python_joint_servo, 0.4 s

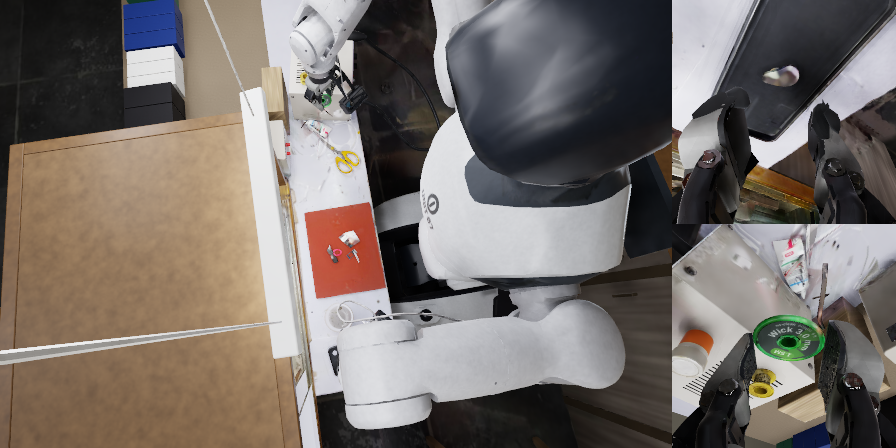R joints 80 -48 -112 -122 -86 -34 -15, 261 -424 203, -4 -2 -100, 79 61 -4, 45. L joints 150 93 -86 -116 49 9 1, 270 267 62, 0 0 -100, -65 76 0, 36. Camera 318 149 1094, -4 -24 -97, -99 16 0
right.servo_j([1.402, -0.841, -1.957, -2.123, -1.506, -0.595, -0.255])
right.gripper.move(0.045)
left.servo_j([2.610, 1.629, -1.494, -2.023, 0.852, 0.150, 0.013])
left.gripper.move(0.036)

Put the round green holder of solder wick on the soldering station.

right.servo_j([1.434, -0.849, -2.098, -1.974, -1.495, -0.557, -0.369])
right.gripper.move(0.000)
